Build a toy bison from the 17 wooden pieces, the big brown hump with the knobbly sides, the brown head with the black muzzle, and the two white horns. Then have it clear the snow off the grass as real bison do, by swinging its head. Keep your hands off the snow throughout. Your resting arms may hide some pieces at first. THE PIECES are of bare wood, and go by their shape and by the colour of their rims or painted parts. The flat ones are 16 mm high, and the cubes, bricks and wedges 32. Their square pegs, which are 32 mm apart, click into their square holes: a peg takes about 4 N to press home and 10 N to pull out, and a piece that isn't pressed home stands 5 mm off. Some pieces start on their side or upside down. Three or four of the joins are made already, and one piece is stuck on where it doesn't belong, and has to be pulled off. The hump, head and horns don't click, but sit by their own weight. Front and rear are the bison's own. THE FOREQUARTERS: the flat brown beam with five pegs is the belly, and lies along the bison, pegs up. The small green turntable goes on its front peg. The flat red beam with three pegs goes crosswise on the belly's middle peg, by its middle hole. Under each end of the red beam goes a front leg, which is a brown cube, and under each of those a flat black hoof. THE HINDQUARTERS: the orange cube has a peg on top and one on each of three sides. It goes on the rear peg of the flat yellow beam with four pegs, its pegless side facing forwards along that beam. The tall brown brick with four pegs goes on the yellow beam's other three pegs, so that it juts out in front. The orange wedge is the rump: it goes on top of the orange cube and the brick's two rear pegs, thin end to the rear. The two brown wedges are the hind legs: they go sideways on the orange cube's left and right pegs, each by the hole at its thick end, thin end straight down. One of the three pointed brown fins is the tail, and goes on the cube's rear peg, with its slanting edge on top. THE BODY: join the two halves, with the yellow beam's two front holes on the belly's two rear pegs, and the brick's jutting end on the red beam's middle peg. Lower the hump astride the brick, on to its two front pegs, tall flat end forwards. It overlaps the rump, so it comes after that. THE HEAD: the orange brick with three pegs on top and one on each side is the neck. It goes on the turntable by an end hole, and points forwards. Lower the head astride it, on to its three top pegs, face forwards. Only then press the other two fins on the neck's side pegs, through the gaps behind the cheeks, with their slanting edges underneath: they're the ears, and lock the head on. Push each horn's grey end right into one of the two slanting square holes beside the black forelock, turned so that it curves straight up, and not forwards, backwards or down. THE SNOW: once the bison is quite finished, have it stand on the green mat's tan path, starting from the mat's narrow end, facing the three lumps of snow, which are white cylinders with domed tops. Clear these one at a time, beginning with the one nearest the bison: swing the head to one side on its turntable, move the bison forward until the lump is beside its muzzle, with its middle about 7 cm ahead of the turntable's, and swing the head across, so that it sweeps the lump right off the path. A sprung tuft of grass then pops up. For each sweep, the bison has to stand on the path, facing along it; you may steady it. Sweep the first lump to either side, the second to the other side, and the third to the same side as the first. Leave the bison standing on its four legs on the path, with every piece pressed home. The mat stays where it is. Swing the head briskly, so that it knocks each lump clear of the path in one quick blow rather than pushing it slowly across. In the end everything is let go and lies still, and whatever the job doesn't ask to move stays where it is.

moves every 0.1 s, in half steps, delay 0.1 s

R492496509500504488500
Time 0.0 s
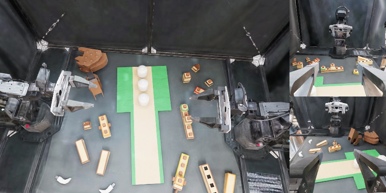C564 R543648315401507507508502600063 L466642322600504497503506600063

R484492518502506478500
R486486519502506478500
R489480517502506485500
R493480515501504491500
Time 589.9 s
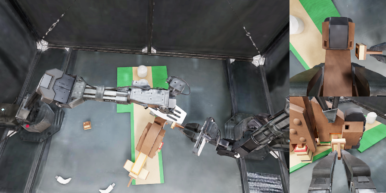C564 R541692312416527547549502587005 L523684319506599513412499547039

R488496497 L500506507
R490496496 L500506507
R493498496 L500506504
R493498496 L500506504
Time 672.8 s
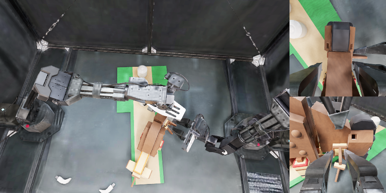C564 R532692316415523548550503587020 L522682322509599514411501546052

R507506504
R508506503 L501496503
R508506503 L501496503
R507506504 L501496503
R507506504
R508506503
R508506503
R507506504
R507506504
R507506504
R508506503
R507506504
R530500490 L498470496
R553494476 L494440491
R549494479 L495446492
R557496481 L494444487
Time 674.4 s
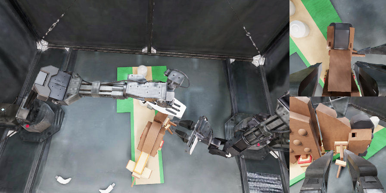C564 R535690312415523547549504587020 L522676322509599515411501545052

R566496485 L496434483
R554498485 L497450482
R541512488494512487508 L498490485
R533522492488524478508 L502516489500504504500
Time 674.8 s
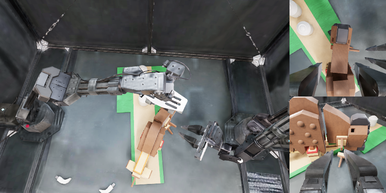C564 R542688307414522546549505587020 L521663321511598514410504544052

R516538482481530474509 L504520490
R500552477478532475505 L503522492500504504500
R491562487479532473500 L503522492501504506500
R490558496483528475500 L503522492501504506500
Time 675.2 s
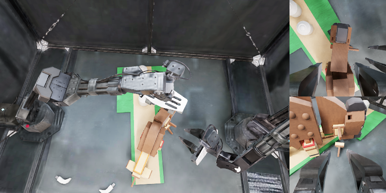C564 R544693304428539558565505576031 L521663321511598514411504544052

R492548505487524480500 L503522492501504506500
R495540508491514487500 L504520490
R496534510495506492500 L504522490
R498530511499502494500 L505522492
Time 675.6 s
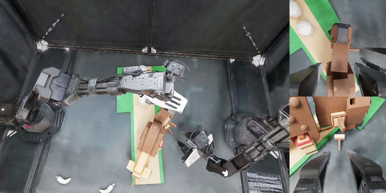C564 R542700304439548563573503568031 L520662321511598514411504545052

R500526512 L504520490
R499522509 L504522490
R498522511 L504524490
R499522509 L504522490
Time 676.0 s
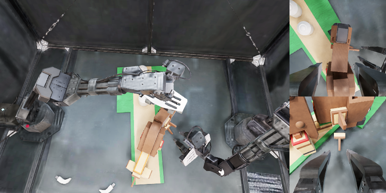C564 R541703305440549563574502568031 L520662321511598514411504545052

R501520510 L504524490
R503514507 L504524490
R506510506 L504524490
R507510504 L504524490500504504500
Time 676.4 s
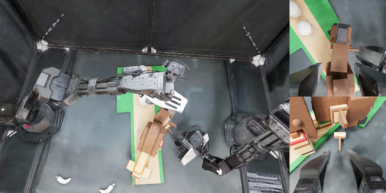C564 R540705306440549563574502568031 L521662321511598514411504545052

R507508504 L504522490
R507508504 L503524492500502504500
R507508504 L501522491500502507500
R507508504 L500522493500502507500
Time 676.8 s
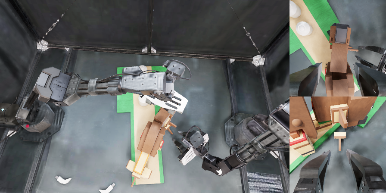C564 R540705306440549563574502568031 L521663321512598514411504545052

R507508504 L503522492501502506500
R507508504 L503522492
R507508504 L504522490
R506506506 L504524490
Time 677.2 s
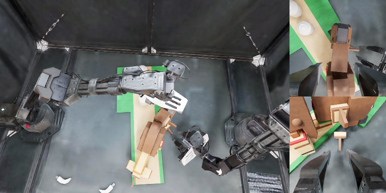C564 R540706306440549563574503568031 L520662321511598514411504545052

R506504506 L504522490
R504504505 L504524490
R505502503 L504524490
R505502503 L504522490
R505502503 L502522489
R505502503 L502524489500504504500
R505502503 L504524490500504504500
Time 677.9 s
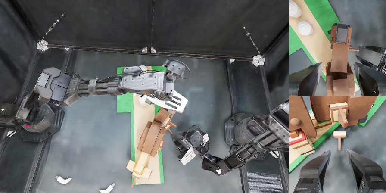C564 R540706306441550563574503567031 L521662321511598514411504545052

R505502503 L501522491500504504500
R505502503 L501520491501504506500
R505502503 L501518491500502504500
R505502503 L501518491500502504500
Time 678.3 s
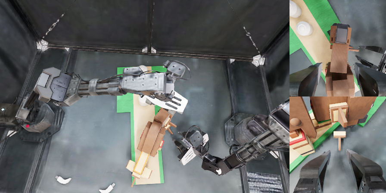C564 R541706306441550563574503567031 L521663321511598514411504545052

R505502503 L501518491
R503502502 L501518491
L501518491
L501518491
L501518491
L501518491
L501518491
L501518491500504504500
R493508512498502499500 L501518491
R485514521 L500516493
R479518527 L500516493
R479516522 L500516493
R481512519 L500514493
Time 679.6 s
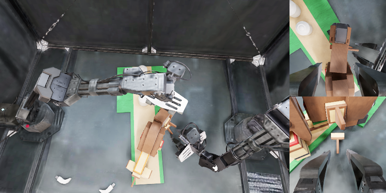C564 R539709310442551564575502566031 L521663321511598514411504545052

R486506510 L500516493
R486504508 L500516493
R486504508 L500516493
R485504509 L500514493
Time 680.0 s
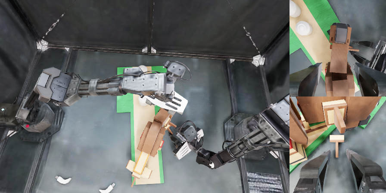C564 R537711312442551564575501567031 L521664321511598514411504545052

R485504509 L500514493
R483504508 L500514493
R486502503 L500512493
R488498500 L500512493
